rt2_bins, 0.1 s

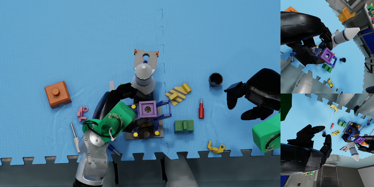R 282 -208 186, -15 33 -93, 66 73 15, 25, tips -3 66 134, -3 98 132, -43 38 56. L 310 3 143, -2 -87 -50, -100 2 2, 39, tips 9 -63 134, 7 -107 135, -37 -38 67. Camera 79 29 1040, 29 -2 -96, -7 -100 0

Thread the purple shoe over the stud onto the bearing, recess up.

0 128 128 128 128 128 128 177 128 128 128 128 128 128 128 128 128 128 128 127 129 127 128 255 128 128 128 128 128 128 128 128 128
